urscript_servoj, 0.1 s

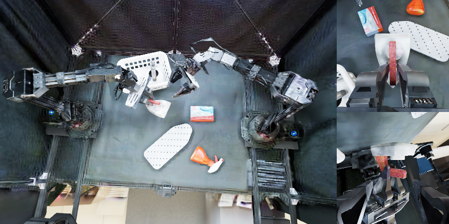R joints -32 4 5 58 66 -62, 86 4 272, -49 68 -55, -87 -36 33, 60. L joints 16 -14 21 -18 57 -138, 43 88 226, -14 -47 -87, -94 35 -4, 9. Camera -266 -4 1051, 31 2 -95, 6 -100 0
servoj([-0.5588, 0.0655, 0.0815, 1.0187, 1.1449, -1.0786]) # right
rq_move(11) # right
servoj([0.2807, -0.2360, 0.3698, -0.3122, 1.0016, -2.4116]) # left
rq_move(219) # left

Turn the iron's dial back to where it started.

servoj([-0.5206, 0.0927, 0.0690, 1.0144, 1.1123, -1.0722]) # right
rq_move(6) # right
servoj([0.2963, -0.2491, 0.3668, -0.3167, 0.9952, -2.4497]) # left
rq_move(255) # left
